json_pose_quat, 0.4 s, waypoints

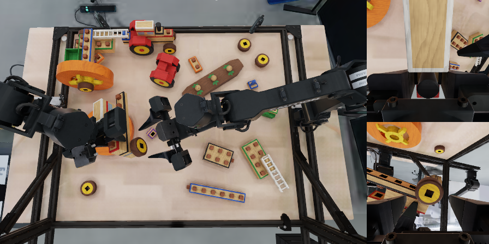R -111 71 240, -29 85 -44, -93 -36 -7, 71. L -109 150 250, -15 -51 -85, 29 -84 46, 31. Camera -172 -22 805, 20 0 -98, -1 -100 0
{"right": {"position": [-0.111, 0.071, 0.240], "rotation": [0.322, -0.709, 0.467, 0.418], "gripper": 0.071}, "left": {"position": [-0.109, 0.150, 0.250], "rotation": [0.254, 0.953, 0.120, -0.112], "gripper": 0.031}}

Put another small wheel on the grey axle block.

{"right": {"position": [-0.047, -0.036, 0.340], "rotation": [0.322, -0.712, 0.467, 0.413], "gripper": 0.072}, "left": {"gripper": 0.000}}
